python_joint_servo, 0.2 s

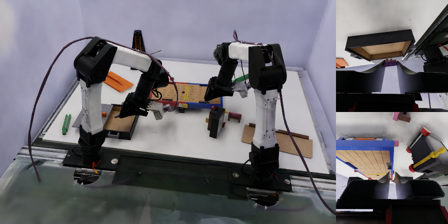R joints 22 109 87 -64 -10 110, 334 -102 94, 0 18 -98, -100 -4 -1, 15. L joints -38 98 66 -75 -10 53, 197 226 79, -12 34 -93, -99 2 14, 34. Camera -714 -79 863, 77 11 -63, 14 -99 0
right.servo_j([0.392, 1.907, 1.521, -1.112, -0.172, 1.921])
right.gripper.move(0.015)
left.servo_j([-0.665, 1.717, 1.151, -1.316, -0.183, 0.920])
left.gripper.move(0.034)

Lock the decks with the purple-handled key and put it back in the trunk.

left.servo_j([-0.642, 1.665, 1.130, -1.235, -0.221, 0.922])
left.gripper.move(0.018)
